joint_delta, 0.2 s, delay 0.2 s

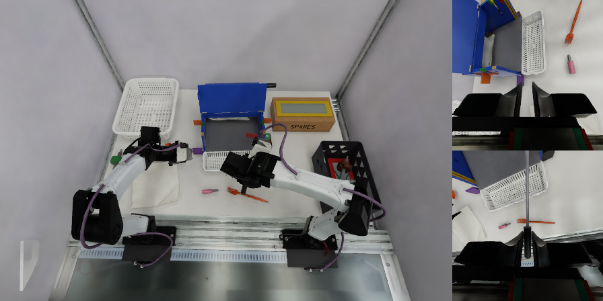R joints 65 85 77 -68 34 78, 182 -63 179, 59 -5 -80, -24 -96 -12, 17. L joints -7 74 45 -25 52 76, 290 162 137, 27 -83 -48, -91 -6 -41, 20. Camera -171 2 960, 51 2 -86, 3 -100 0

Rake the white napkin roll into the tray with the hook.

R497558457699438344483 L500500500500500500501
